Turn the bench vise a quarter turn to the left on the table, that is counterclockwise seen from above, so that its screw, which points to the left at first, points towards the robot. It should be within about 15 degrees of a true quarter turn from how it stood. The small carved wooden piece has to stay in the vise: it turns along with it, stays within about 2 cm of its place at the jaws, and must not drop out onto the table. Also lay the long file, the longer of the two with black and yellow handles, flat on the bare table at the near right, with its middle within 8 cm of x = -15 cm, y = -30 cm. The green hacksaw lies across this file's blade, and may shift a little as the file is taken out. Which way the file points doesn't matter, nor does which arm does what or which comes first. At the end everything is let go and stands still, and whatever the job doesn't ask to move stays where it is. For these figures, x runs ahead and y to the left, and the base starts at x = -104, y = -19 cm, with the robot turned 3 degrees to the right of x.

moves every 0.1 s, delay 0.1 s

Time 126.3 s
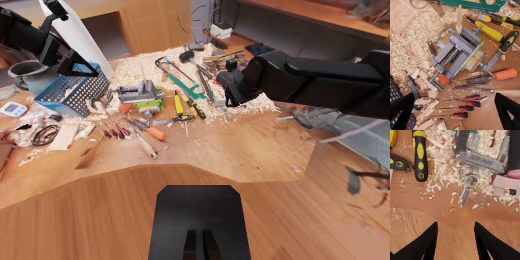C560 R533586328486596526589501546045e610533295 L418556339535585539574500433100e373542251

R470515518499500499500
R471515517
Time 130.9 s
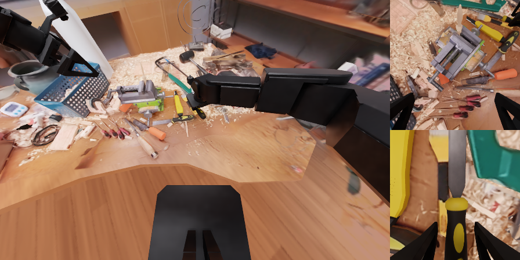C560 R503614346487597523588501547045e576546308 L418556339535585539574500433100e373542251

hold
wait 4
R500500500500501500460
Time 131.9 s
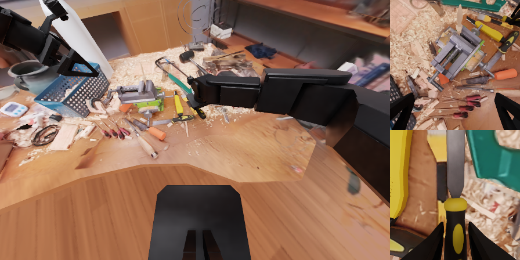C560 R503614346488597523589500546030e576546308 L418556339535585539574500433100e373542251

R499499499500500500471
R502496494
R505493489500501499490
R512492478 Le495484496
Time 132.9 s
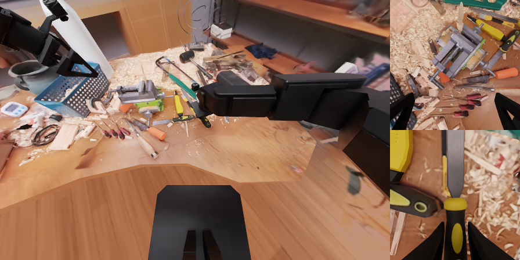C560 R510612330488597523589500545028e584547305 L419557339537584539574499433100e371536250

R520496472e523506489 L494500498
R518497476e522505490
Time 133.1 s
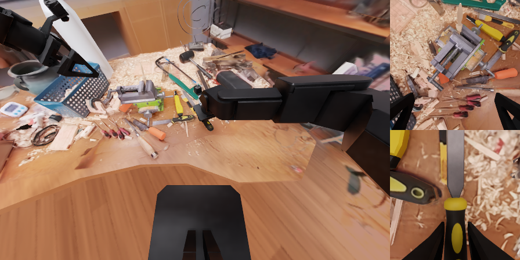C560 R512611327489596524589499545028e587548304 L417557338535585539574500433100e371534250

R518498474 L502500500
R520493472 L502501500e497485498
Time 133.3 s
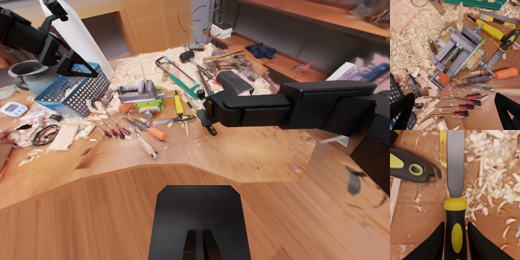C560 R514612322489597523589499545028e590549302 L417557338534585539574500433100e370533250

R517494477 Le497483497
R517489477502499502490 L497499498
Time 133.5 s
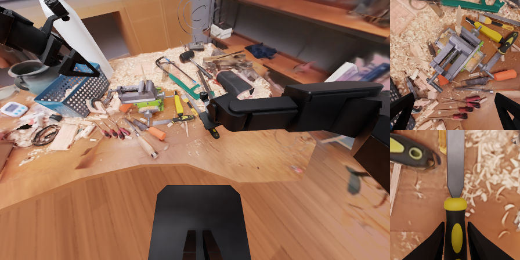C560 R517610316488597523589500546028e592549301 L418556338535585539574501433100e370531249

R518482476505500503490 L500500500
R515486480502499502490
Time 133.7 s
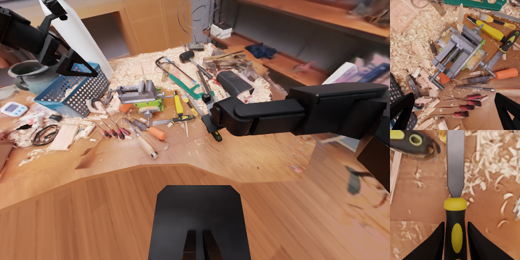C560 R520607313487595527590500544028e595549300 L417556338535585539574501433100e370530249

R514486482502497502490
R516482484505496502490 Le498489498
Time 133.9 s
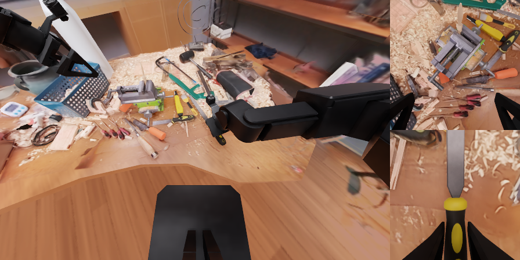C560 R521606309485595527589501546028e598548299 L418557338535585539574500433100e370529249

R523485484503489501490 Le498488498
R525491488501483500490 L496500499
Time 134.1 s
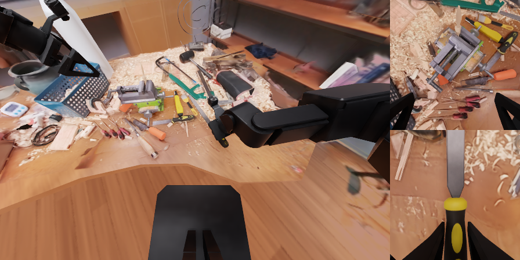C560 R523604304481594527584501555028e602547296 L418556339535585539574501433100e370528249

R529494496501485499490e543482476
R529496497501485498490e540482475
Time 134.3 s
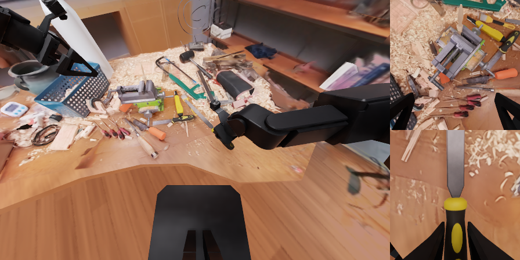C560 R527604302478595524576501565028e609544293 L417556338535585539574501433100e370527249

R526497497501485499490
R527497499501485499490
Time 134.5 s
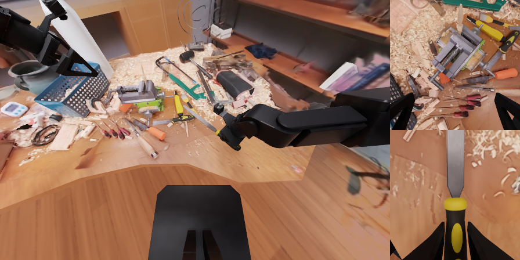C560 R530605300475595520565501576028e616541288 L418557338535585539574500433100e370527249

R529497501502485499490
R530499502501487498490 L499498500e499492498
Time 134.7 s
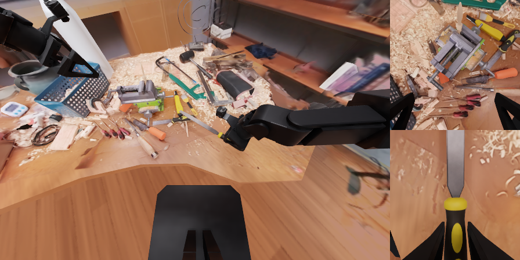C560 R533604298471594517553501585028e621538284 L418557338535585539574500433100e370526249

R531501502501487497490 L502509506501508499500e503497509
R529500503501486498490 L503520512500516500500
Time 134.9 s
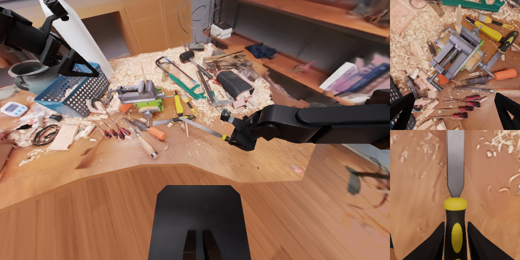C560 R537605296469594512541502591028e625534281 L419557338538584538569502428100e370526250

R530500504502486498490 L502529521498516499500
R530500505503487498490 L507530525499517499500
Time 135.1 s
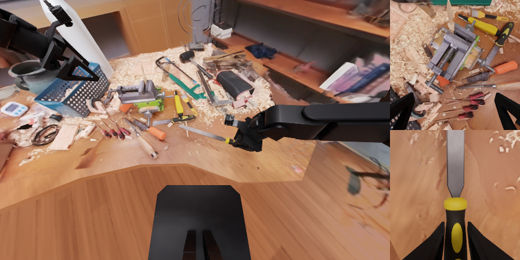C560 R541605294468594507528502596028e628531278 L419562340542585532559501419100e371528254

R529500504502487498490 L507529524499517499500
R528500503501487498490 L505528524499516499500
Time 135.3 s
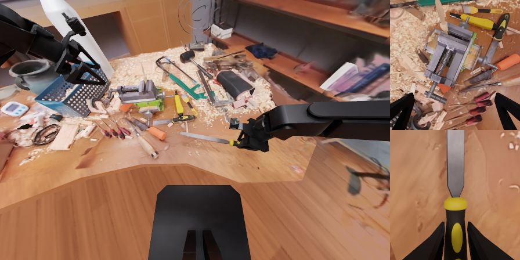C560 R544606293468594504518502598028e629528277 L420566342545585527549501413100e374530259

R521499508502494498490e509493488 L503518518499508499500
R516503509502499497490e506499491 L503516516498506499500
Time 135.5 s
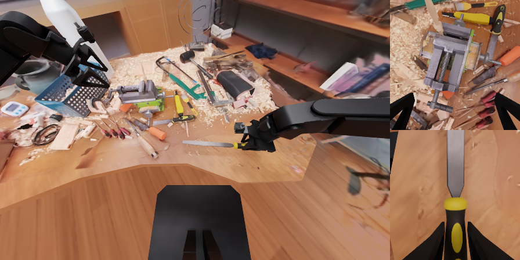C560 R547606292468595501507502600028e631527275 L421571346548585521539501408100e377532265

R512505506502498498490 L505515512500511500500
R512508501500498498490 L508517517499509499500e519501530
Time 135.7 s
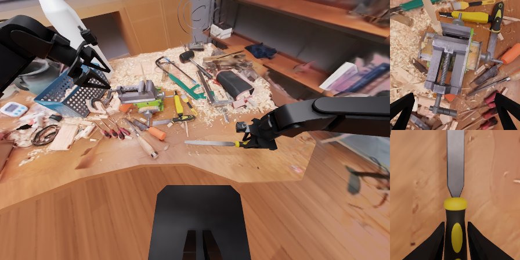C560 R549607293469595501504500600028e631527274 L421573347550585518533501406100e379533269

R510506502 L507514512498506499500e514498522
R508507502 L501507508
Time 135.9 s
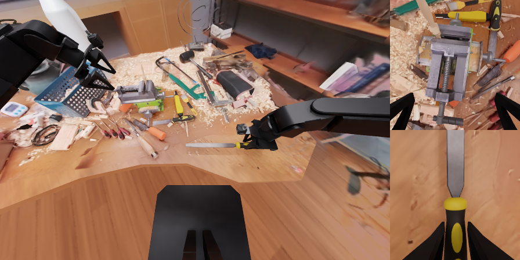C560 R550608294470595501502499600028e631527274 L422576350551585514526500403100e382533274

R506509501 L502503504
R506509500500501498490 L504502502
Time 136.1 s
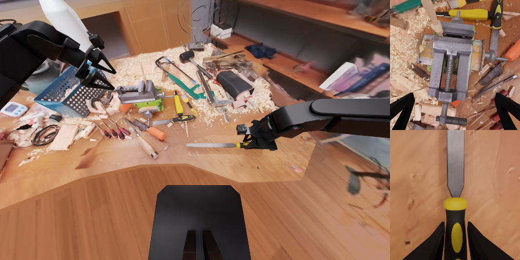C560 R551610294470595501502500600028e631528274 L421577350551585514527500404100e383533275

R506508501 L505502502
R503507502 L505502503
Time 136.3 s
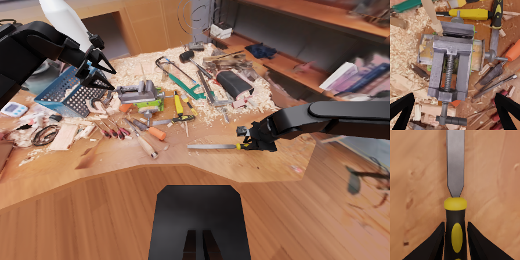C560 R552612293472596501502499600028e631528274 L421577350551585514527500404100e383533275

R502508502 L505502502
R501507501 L504501502
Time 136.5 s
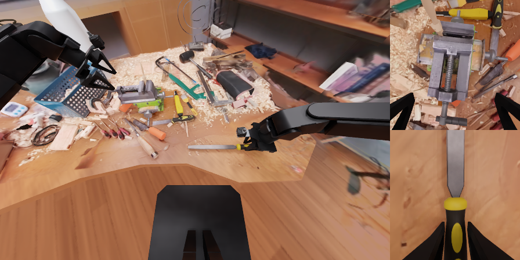C560 R552613294472596501502499600028e631529274 L421577350551585514526500404100e383533275

R501504501 L503501501
R501501501 L502500501
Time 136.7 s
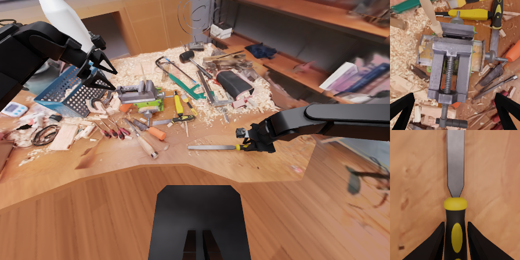C560 R552614294472596501502499600028e631529275 L422577351551585513526499403100e383533275

R502501501
R502501501
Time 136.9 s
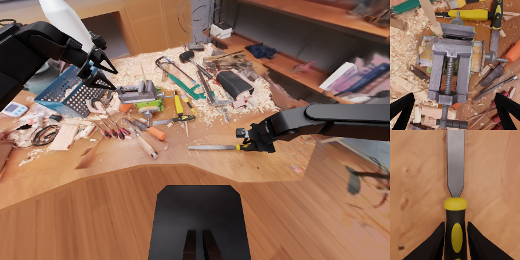C560 R552614294472596501502499600028e631529275 L422577351551585513526499403100e383533276

R502501501
R502501501
R502501501
R502501501
R502501501
R502501501
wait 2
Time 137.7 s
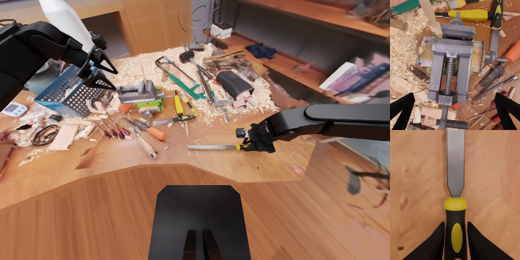C560 R552614294472596501502499600028e631529275 L422577351551585513526499403100e383533276

hold
hold
R500500500500500499529
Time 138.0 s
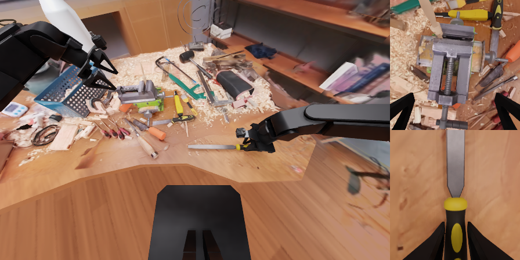C560 R552614294472596501502499600027e631529275 L423577351551585513526499403100e383533276

R500500500500500499529
R499499500500500500525
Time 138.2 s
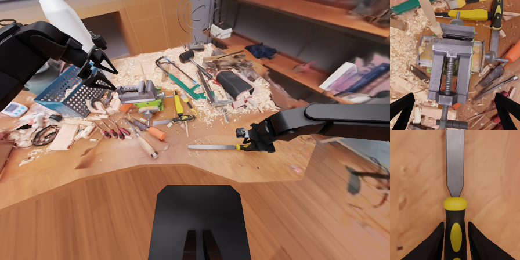C560 R553615294472596502503499600049e631529275 L423577351551585513526499403100e383533276

R498498499500500500506
R498499499
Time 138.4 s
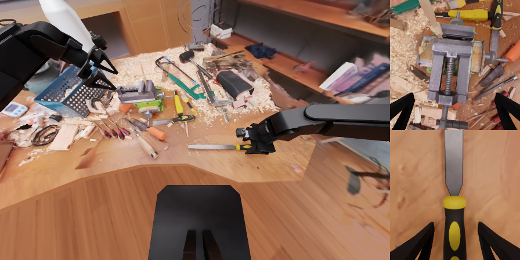C560 R553615294473596502503499600054e631529275 L423577351551585513526499403100e383533276

R498499499
R497498499
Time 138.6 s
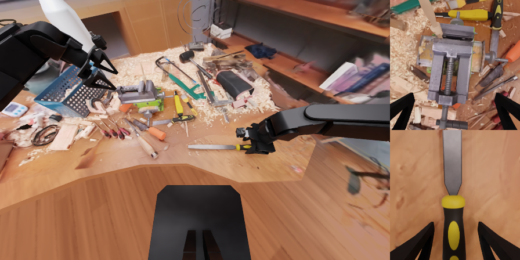C560 R553615294473596502504499600054e631529275 L423577351551585513526499403100e384533276

R498486499 L509508505501503497500
R498474499 L519515509502505493500
R501465501 L526518513502505489500
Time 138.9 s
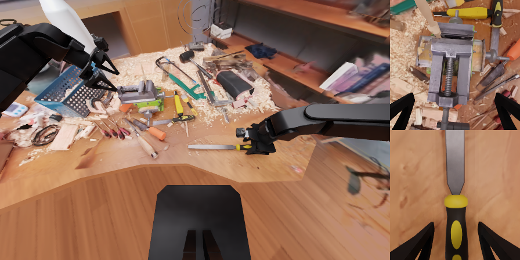C560 R552612293474597499503502600054e631528275 L426578353554583513521502402100e386536279

R505462502 L522524509500505491500
R515463501 L517521507499502492500
